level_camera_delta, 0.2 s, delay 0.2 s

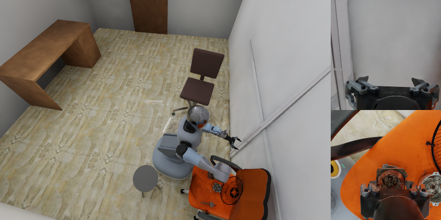R 489 1705 347, 2 100 5, 45 4 -89, 70. L 807 1591 611, 83 23 -50, -51 -1 -86, 103. Camera 1760, 0 83 56, 100 0 0

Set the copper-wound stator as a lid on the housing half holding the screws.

R500505500500500500459
